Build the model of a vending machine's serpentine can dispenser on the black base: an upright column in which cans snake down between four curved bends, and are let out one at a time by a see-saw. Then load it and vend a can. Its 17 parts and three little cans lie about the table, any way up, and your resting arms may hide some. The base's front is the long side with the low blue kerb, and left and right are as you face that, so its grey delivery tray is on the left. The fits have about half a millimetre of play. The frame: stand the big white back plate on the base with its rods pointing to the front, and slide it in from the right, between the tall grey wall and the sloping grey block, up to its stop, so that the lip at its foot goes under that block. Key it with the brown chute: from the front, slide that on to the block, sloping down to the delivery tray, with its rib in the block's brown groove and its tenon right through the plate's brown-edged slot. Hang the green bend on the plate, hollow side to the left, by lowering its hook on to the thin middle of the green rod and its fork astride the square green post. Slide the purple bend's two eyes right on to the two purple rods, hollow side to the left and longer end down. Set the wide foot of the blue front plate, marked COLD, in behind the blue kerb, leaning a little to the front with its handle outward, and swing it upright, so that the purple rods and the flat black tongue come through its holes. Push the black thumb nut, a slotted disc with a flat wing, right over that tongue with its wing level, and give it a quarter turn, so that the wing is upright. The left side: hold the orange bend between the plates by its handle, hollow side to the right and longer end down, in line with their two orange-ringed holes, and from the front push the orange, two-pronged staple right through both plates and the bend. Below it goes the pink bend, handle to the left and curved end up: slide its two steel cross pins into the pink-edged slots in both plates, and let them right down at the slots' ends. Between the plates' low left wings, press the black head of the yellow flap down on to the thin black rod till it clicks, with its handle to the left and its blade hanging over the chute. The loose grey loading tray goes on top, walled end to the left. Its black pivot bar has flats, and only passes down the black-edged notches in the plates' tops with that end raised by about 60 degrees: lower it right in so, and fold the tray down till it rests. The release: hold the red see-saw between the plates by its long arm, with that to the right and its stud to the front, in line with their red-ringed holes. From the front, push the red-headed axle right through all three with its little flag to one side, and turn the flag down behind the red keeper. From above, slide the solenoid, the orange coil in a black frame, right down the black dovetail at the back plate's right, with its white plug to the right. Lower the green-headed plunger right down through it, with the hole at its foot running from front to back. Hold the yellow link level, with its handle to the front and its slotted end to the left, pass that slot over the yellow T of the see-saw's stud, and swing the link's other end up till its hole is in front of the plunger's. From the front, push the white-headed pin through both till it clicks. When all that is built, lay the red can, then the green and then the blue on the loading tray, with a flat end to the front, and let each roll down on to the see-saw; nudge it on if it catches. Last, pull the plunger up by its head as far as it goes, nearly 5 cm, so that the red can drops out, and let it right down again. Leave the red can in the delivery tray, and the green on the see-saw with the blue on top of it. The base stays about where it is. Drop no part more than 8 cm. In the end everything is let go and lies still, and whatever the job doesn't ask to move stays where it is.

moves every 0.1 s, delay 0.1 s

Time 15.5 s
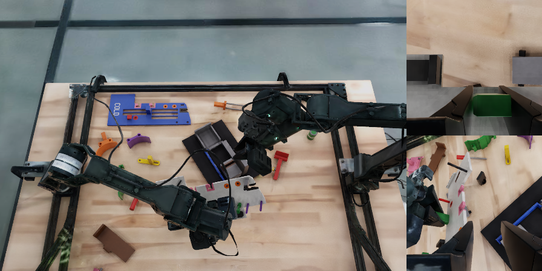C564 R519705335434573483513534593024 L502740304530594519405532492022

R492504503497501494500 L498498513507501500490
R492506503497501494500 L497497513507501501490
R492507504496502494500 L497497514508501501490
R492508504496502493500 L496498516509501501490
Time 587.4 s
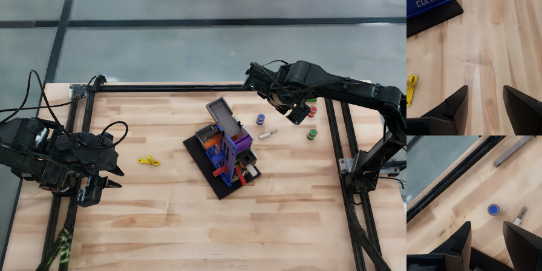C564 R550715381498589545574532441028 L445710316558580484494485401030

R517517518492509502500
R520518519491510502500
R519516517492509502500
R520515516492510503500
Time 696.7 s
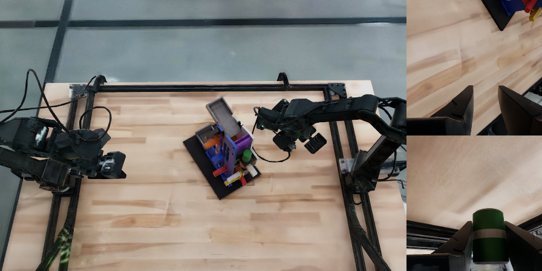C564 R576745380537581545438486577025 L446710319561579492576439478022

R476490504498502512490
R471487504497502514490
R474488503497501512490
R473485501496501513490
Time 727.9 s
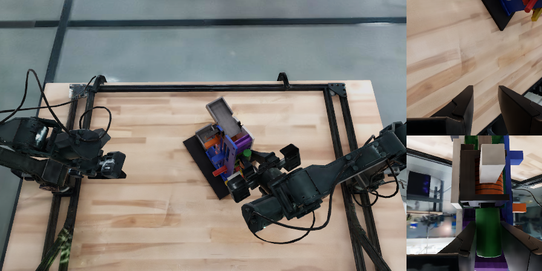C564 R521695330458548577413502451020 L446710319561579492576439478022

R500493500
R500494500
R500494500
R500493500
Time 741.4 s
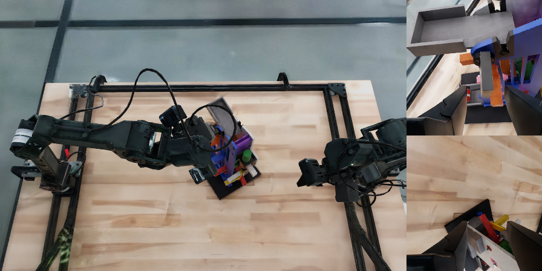C564 R558706315444582488420443481034 L500695342554567551546527416033

L503504503500501499500
L503504503
L503503502
L502502502
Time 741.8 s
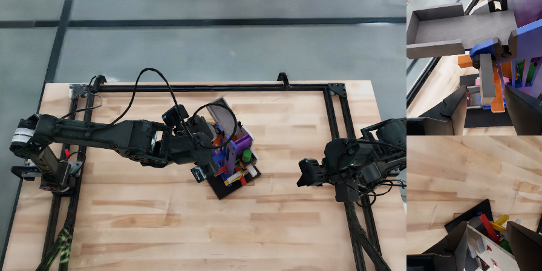C564 R558706315444582488420443481034 L501696343555567550545527415033

L502503503500501499500
L503504503
L503504503
L502503502
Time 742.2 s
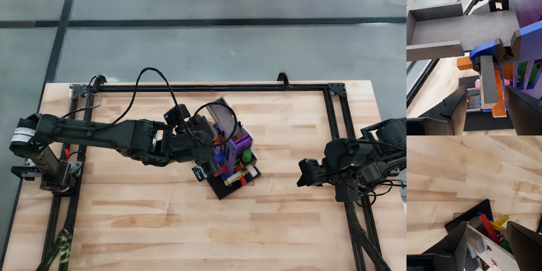C564 R558706315444582488420443481034 L502698344556566550545526415033

L503504502500500499500
L503504502
L502504503
L501501502500501500468
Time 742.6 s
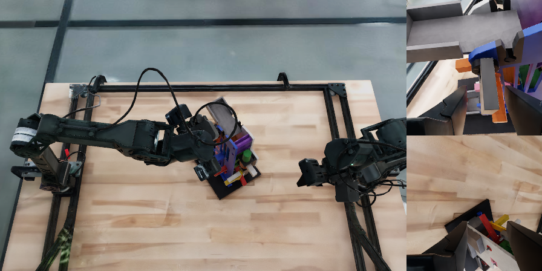C564 R558706315444582488420443481034 L503699345557565550545526415033

L500501501500501500468
L500500500500500500480
L500500500500500500492
L500499500499500500492
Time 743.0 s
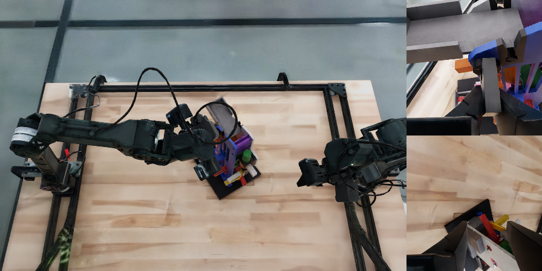C564 R558706315444582488420443481034 L503699345557566549544526414009

L500499501500500500492
hold
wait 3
L500500500496498500493
L500500501493496500493
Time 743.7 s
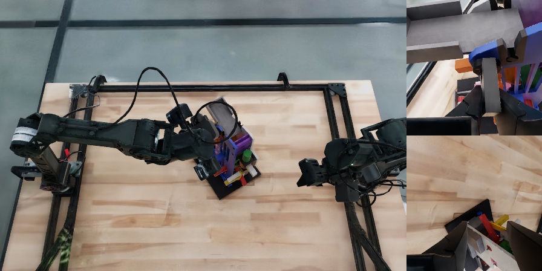C564 R558706315444582488420443481034 L503699346557566549544525414009

L500499500491497498493
L501500499491499496493
L502501499491500495493
L502501499491500494493
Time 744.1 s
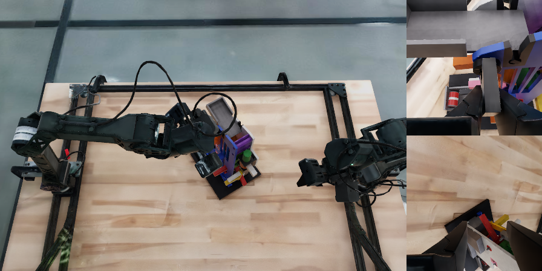C564 R558706315444582488420443481034 L504699345558570543548514413009

L501501499491500495493
L501500498491501495493
L500501499494501497493
hold
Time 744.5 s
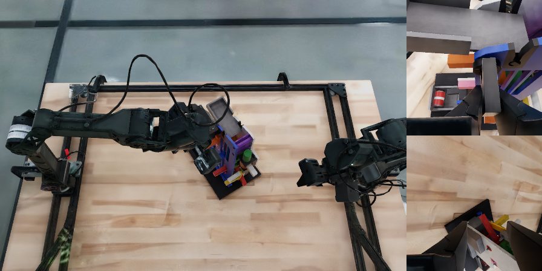C564 R558706315444582488420443481034 L504699345563570535549500413009

hold
hold
hold
L501500499
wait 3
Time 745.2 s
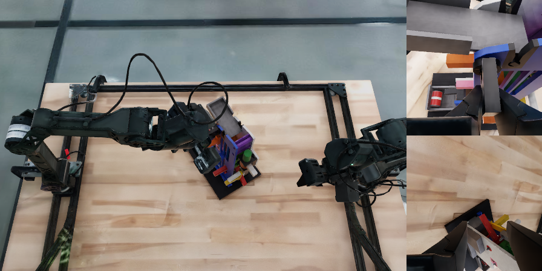C564 R558706315444582488420443481034 L504699344563570534548498413009

hold
hold
L500500500500500500517
L500500500500500500517
L500500500500500500514
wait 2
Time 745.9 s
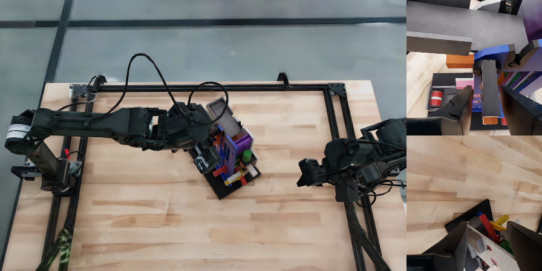C564 R558706315444582488420443481034 L504700344563570534548498413024

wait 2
L496495497
L491490495
L485485492
L480482491
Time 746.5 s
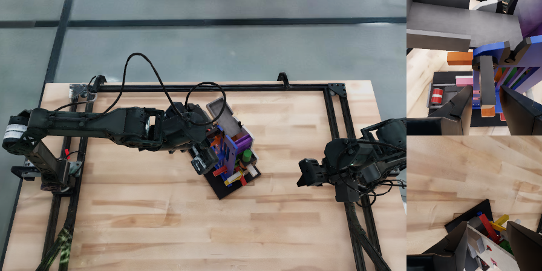C564 R558706315444582488420443481034 L502697343563570534548498413024

L487488494
L496496499
L500499501
hold
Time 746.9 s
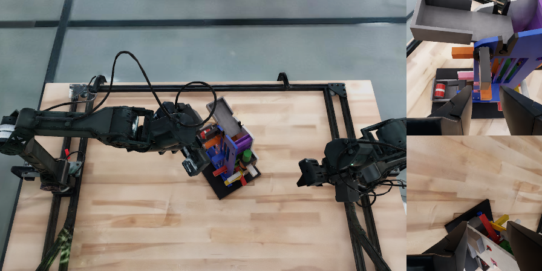C564 R558706315444582488420443481034 L498693341563570534548498413024

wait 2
L496501499499501501500
L484501498497502501500
L468502494495504502500
L454505491493506502500
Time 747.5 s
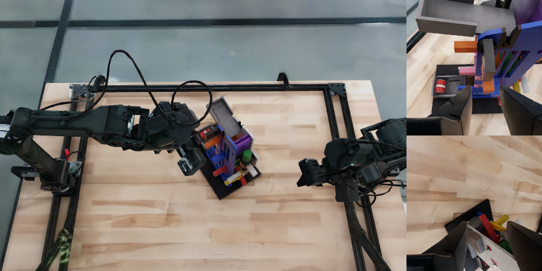C564 R558706315444582488420443481034 L494693340563571531547496412024

L444510489492508503500
L437516487491508503500
L435521486490508503500
L438526485490508503500
